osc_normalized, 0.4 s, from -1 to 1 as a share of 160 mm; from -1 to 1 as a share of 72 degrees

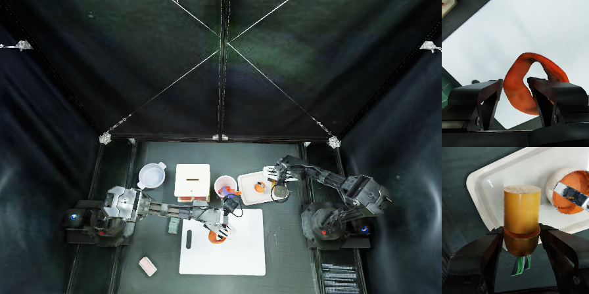R 195 -263 66, -3 0 -100, 14 99 0, 40. L -36 16 99, 0 4 -100, -55 -83 -3, 30. Camera -207 5 1233, 44 -1 -90, 1 -100 1

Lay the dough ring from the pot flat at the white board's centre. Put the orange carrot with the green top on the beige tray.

[-0.001, 0.003, -0.001, 0.004, -0.003, 0.004, 1.00, -0.012, -0.055, -0.164, -0.014, 0.001, -0.010, 0.98]
